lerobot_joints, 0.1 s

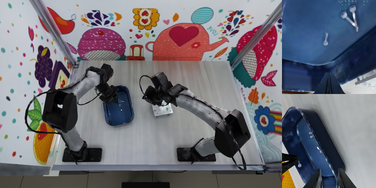R joints 38 87 61 -31 -15 64, 275 -33 142, 26 52 -81, -28 -76 -58, 20. L joints -19 105 75 -64 25 -67, 273 132 90, -20 -37 -91, 76 -64 10, 2. Camera -90 0 901, 46 -1 -89, 0 -100 1
{"right_j1.pos": 38.1, "right_j2.pos": 86.9, "right_j3.pos": 61.2, "right_j4.pos": -31.3, "right_j5.pos": -14.6, "right_j6.pos": 63.7, "right_grip.pos": 20, "left_j1.pos": -18.8, "left_j2.pos": 104.7, "left_j3.pos": 75.0, "left_j4.pos": -64.5, "left_j5.pos": 24.8, "left_j6.pos": -66.6, "left_grip.pos": 2}

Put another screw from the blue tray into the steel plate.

{"right_j1.pos": 41.7, "right_j2.pos": 83.9, "right_j3.pos": 54.8, "right_j4.pos": -17.6, "right_j5.pos": -18.9, "right_j6.pos": 71.4, "right_grip.pos": 19, "left_j1.pos": -19.3, "left_j2.pos": 106.0, "left_j3.pos": 80.2, "left_j4.pos": -66.1, "left_j5.pos": 29.7, "left_j6.pos": -78.5, "left_grip.pos": 0}
